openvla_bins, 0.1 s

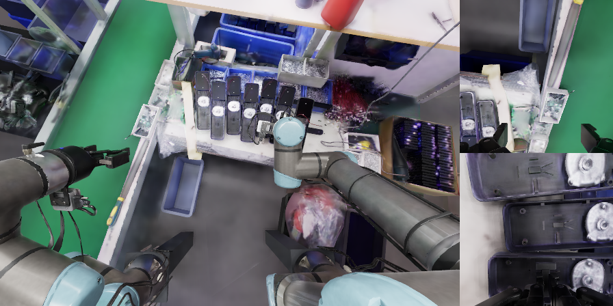R 210 -100 768, 19 -15 97, 17 -97 -18, 10. L -324 -9 505, 3 -24 97, -100 -8 1, 87. Camera 767, 1 -25 -97

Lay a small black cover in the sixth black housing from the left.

129 130 118 128 128 128 58 128 128 128 128 128 128 254
